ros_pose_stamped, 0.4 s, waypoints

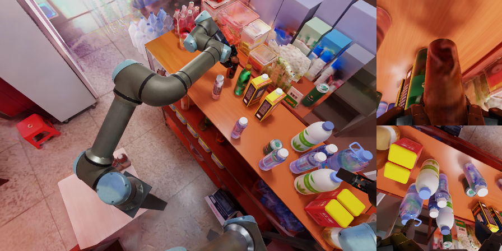R 372 -364 1227, 48 -1 -87, -1 100 -2, 87. L 845 147 949, 2 -74 -68, 100 2 0, 48. Camera 63 12 1793, 36 20 -91, 49 -87 0
right_pose: {position: {x: 0.3721, y: -0.3641, z: 1.2267}, orientation: {x: -0.005, y: 0.968, z: -0.009, w: 0.250}}
right_gripper: {position: 0.0875}
left_pose: {position: {x: 0.8452, y: 0.1470, z: 0.9487}, orientation: {x: 0.640, y: 0.654, z: -0.281, w: 0.288}}
left_gripper: {position: 0.0484}

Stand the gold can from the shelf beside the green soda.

right_gripper: {position: 0.0876}
left_pose: {position: {x: 0.8470, y: 0.1321, z: 0.8961}, orientation: {x: 0.644, y: 0.650, z: -0.286, w: 0.283}}
left_gripper: {position: 0.0086}
